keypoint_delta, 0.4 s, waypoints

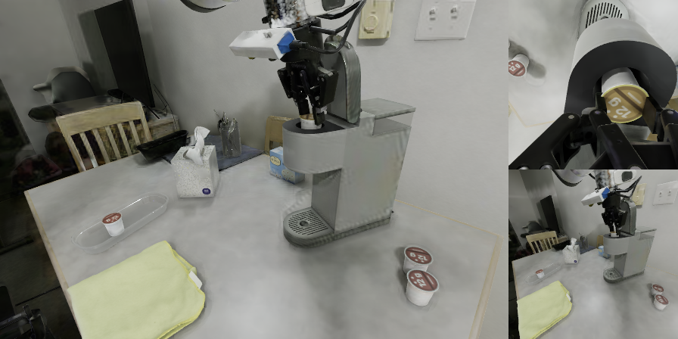R 104 151 506, 21 97 12, -49 0 87, 40. Camera 446, -3 46 89, 100 6 0

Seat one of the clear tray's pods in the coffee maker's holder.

R497502498483500536522500467
